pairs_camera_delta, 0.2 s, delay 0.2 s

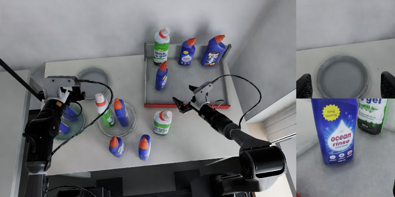R 156 -19 927, -57 -50 66, 80 -54 28, 94. L -274 -51 724, 1 -61 79, 100 2 1, 65. Camera 974, 0 -39 -92

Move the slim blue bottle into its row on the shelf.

R: position x=-17 y=-36 z=+1 rotation rx=+6.3 ry=-7.1 rz=-6.9 | L: position x=-59 y=+4 z=-11 rotation rx=+1.5 ry=-2.9 rz=-8.7 grip=+2
